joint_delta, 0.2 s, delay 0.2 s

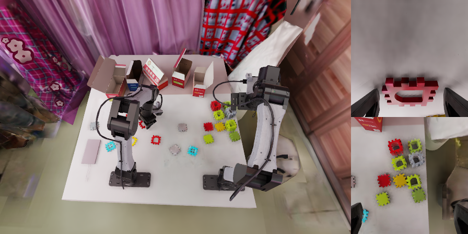R joints -12 78 98 -84 -5 -11, 278 -272 294, 44 1 -90, 2 -100 0, 98. L joints -12 117 79 -67 -11 35, 308 194 14, -20 23 -95, -76 -65 0, 70. Camera -140 3 944, 47 1 -88, 4 -100 0

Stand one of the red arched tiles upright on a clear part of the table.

L499500500500500500489
